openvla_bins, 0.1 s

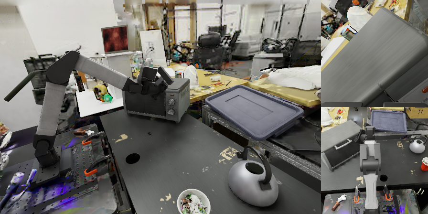R -15 -78 856, 45 -13 89, 60 78 -18, 0. Camera 475, -10 -90 -43

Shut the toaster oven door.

127 129 125 128 128 127 0
